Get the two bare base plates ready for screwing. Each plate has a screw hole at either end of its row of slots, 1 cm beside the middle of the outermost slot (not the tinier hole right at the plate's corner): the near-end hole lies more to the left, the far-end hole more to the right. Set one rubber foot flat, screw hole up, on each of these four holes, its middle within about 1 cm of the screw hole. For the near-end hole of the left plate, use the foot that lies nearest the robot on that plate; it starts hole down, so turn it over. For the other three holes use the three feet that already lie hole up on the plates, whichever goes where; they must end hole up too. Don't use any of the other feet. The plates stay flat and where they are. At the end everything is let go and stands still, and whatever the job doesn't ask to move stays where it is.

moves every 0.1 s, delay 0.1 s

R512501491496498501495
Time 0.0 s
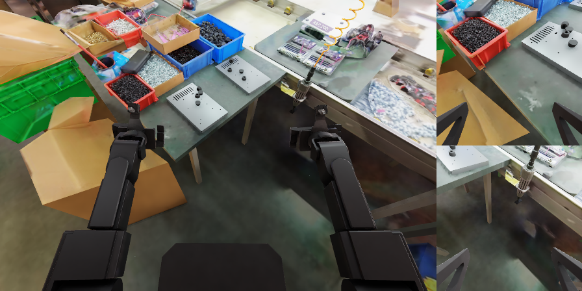C559 R578632346511556582599483498099e583604229 L440631347491554583599512503099e434605230

R523500483492497501495 L502503498
R537497479492499499492 L502504498
R541495479492499499492 L502504498
R535496479491498500492 L502504498
R533496480493498500492 L502504498
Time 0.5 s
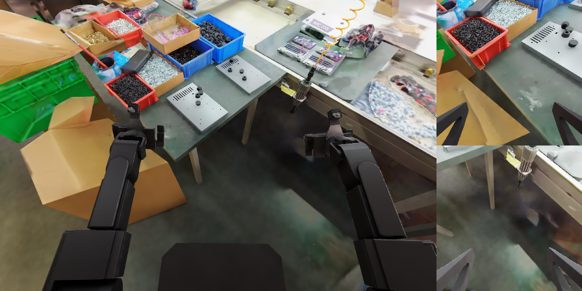C559 R586633337505569573599487506087e592601224 L440631347491554583599512503099e434605230

R535496479493498500492 L502504499
R535498477491497500492 L501502499
R535497480492498499492
R536496480492498499492
R534498478490498501492
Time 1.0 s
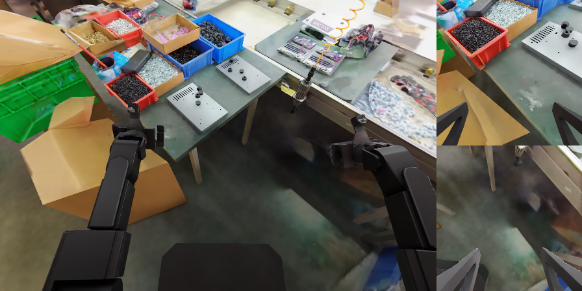C559 R600633327499579561598490514072e604595219 L440631347491554583599512503099e434605230

R535500478490499500492
R537500479491499499492
R536503477490498500492
R536504477490498500492
R535502479491499500492
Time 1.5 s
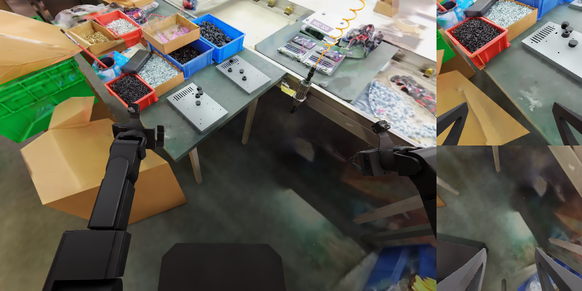C559 R612632316493588547597495523056e615587216 L440631347491554583599512503099e434605230

R529502482492500500493
R525502484493500500500
R521502488494500500500
R519501490496500499500
R516501492497501500500
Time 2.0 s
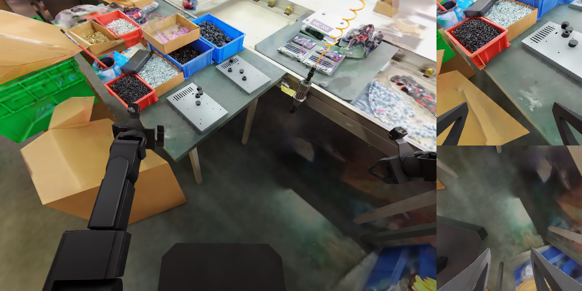C559 R622633309491593535596499526048e622580214 L440631347491554583599512503099e434605230

R511503494
R508506497
R506508498
R505510498
R503510499
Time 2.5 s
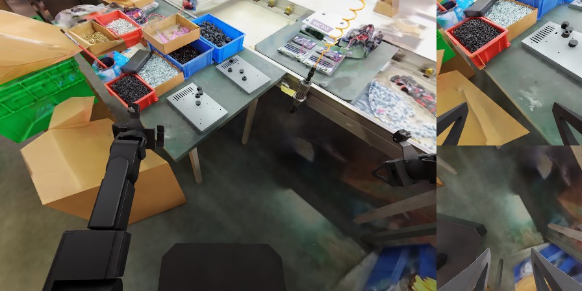C559 R625635307491594534597499526048e623579214 L440631347491554583599512503099e434605230

R501508499
R499505499
R499504500
R499503501
R499503500
R499503500
R499502500
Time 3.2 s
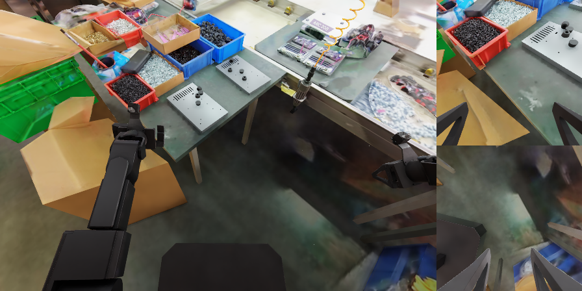C559 R626636307492594533597499525048e623579214 L440631347491554583599512503099e434605230

hold
B504498506
B508496512
B512495517
B515493519
B516492521
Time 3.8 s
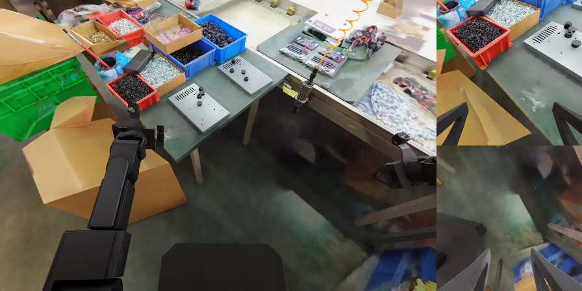C559 R625637308492594533597499526048e623579215 L439631347491554583599512503099e434605230

B516492520
B516491520
B515491520
B515491520
B515492520
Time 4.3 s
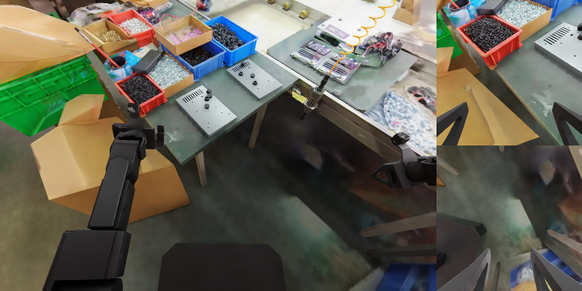C559 R625638307492594533597499526048e623580215 L439632347491554583599512503099e434606230

B515492520
B516492520
B516492520
B516492520
B516491520
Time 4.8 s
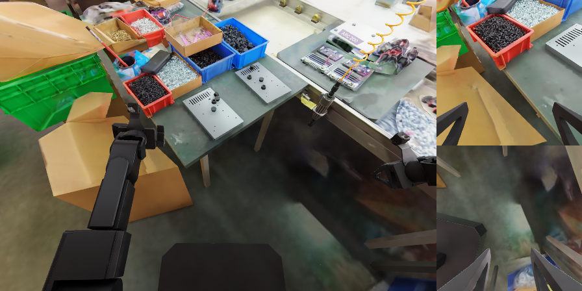C559 R624640309492594533596499526048e622582217 L438634348490554583599512504099e433608230

B515491520
B515491520
B515491520
B515492519
B516492519
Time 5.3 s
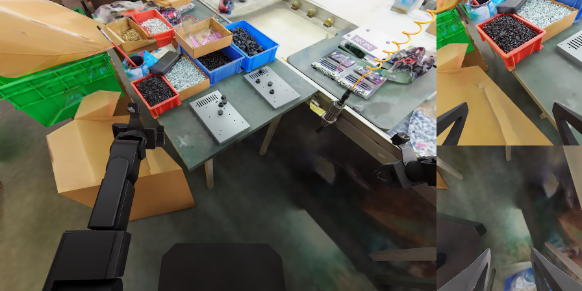C558 R626639308492594533597499525048e624582216 L440633349491554583599512503099e435608231

B516492520
B516492520
B515491520
B515491520
B515491520
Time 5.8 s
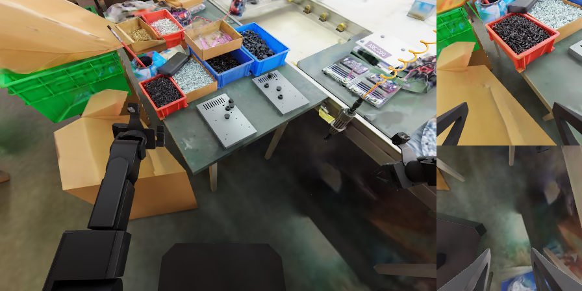C560 R623640306492594533597499524048e618583214 L437634349492554584599512501099e430608232

B515492520
B515492520
B515492520
B515492520
B516491520
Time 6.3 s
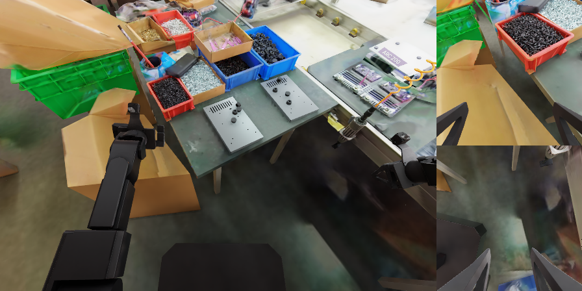C559 R625638311492594533597499525048e622581219 L439632351491554583599512503099e433607234

B516491520
B516491520
B515491520
B515492520
B515492520
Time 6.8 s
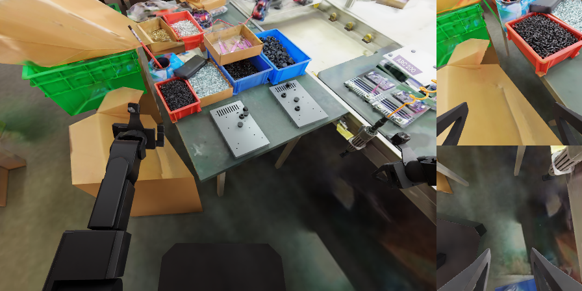C559 R622640307492594533597499526048e620582214 L436634346491554583599512503099e431608229

B515492520
B515492520
B515491519
B515491519
B515491520
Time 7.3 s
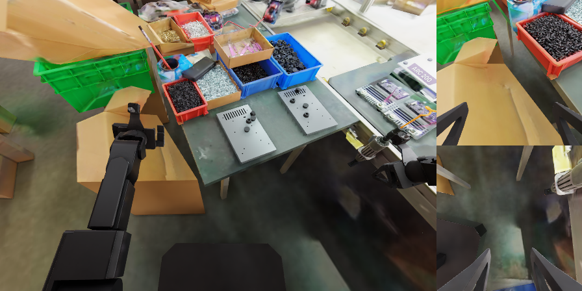C559 R621638310492594533597499526048e619580217 L435632349491554583599512503099e430606231

B515491520
B515492520
B515492520
B515492520
B515492520
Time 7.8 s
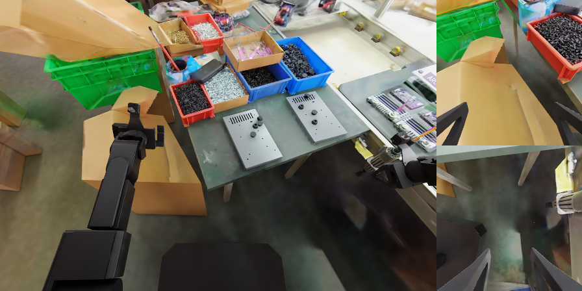C559 R622645305492594533597499525048e619587213 L437639347492554584599512502099e430613229

B515491520
B515491520
B515491520
B515491520
B515492520
